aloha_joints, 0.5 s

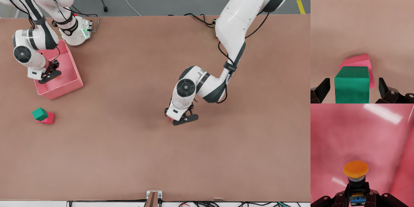R joints -15 -1 4 -161 -23 142 -24, 278 -622 57, -29 -19 -94, 56 -83 0, 29. L joints -29 40 -8 -92 6 130 -53, 566 139 85, -1 1 -100, 26 -97 -1, 86. Camera 855 32 1062, -33 -2 -94, 0 100 -2
[-0.506, 0.694, -0.135, -1.611, 0.111, 2.264, -0.932, 0.97, -0.261, -0.011, 0.066, -2.814, -0.405, 2.485, -0.413, 0.33]

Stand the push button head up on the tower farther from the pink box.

[-0.480, 0.542, -0.147, -1.637, 0.086, 2.150, -0.901, 1.00, -0.080, -0.336, 0.188, -2.691, -0.144, 2.054, -0.517, 0.00]
